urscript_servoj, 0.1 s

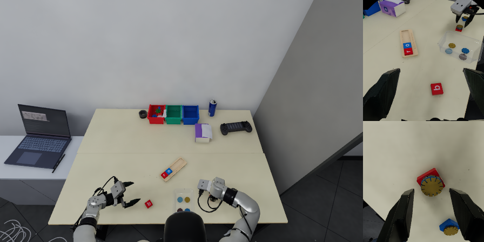R joints -71 -52 69 -6 25 78 51, 281 -162 37, 2 0 -100, 91 -40 2, 45. L joints -57 102 -84 7 -85 -21 -60, 269 226 164, 43 -80 -42, -88 -48 2, 83. Camera -48 17 1029, 65 -2 -76, -3 -100 0
servoj([-1.2421, -0.9064, 1.1960, -0.1023, 0.4296, 1.3628, 0.8815]) # right
rq_move(117) # right
servoj([-1.0007, 1.7799, -1.4691, 0.1225, -1.4813, -0.3750, -1.0507]) # left
rq_move(1) # left

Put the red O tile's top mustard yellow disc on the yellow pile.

servoj([-1.2268, -0.8918, 1.2010, -0.0851, 0.4208, 1.3460, 0.8688]) # right
rq_move(116) # right
rq_move(0) # left
